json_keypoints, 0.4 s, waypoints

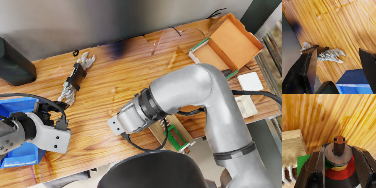R 256 -33 46, 32 -15 -93, 91 32 26, 35. L 258 166 145, 29 -49 -82, -68 50 -53, 55. Camera 87 15 698, 30 -8 -95, -27 -96 0
{"right": {"points": [216.7, -15.5, 158.2, 230.4, -42.0, 38.7, 280.8, -24.2, 53.4]}, "left": {"points": [223.2, 224.4, 243.5, 232.0, 184.4, 124.6, 283.6, 147.0, 164.9]}}

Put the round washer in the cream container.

{"right": {"points": [205.7, 13.8, 160.4, 234.6, -6.9, 45.3, 252.8, -0.5, 50.5]}, "left": {"points": [223.2, 224.3, 243.5, 231.7, 184.5, 124.4, 283.7, 146.8, 164.9]}}
